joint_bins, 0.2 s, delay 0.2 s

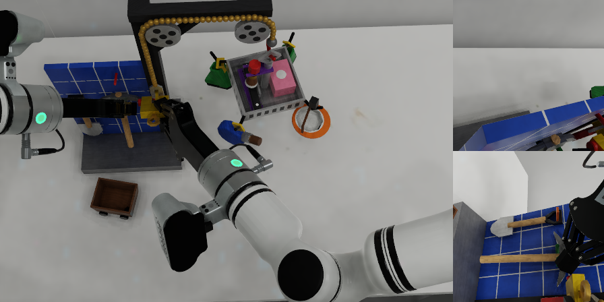R joints 65 120 6 68 -30 -58 -141, 436 120 170, 80 49 -35, 40 0 92, 12. L joints -29 -91 -80 -63 -85 60 197, 448 170 159, 35 -58 -74, -33 -81 49, 0. Camera 102 53 794, 39 -2 -92, -6 -100 0

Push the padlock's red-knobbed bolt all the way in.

128 127 128 130 129 128 128 107 137 135 126 112 127 133 123 0
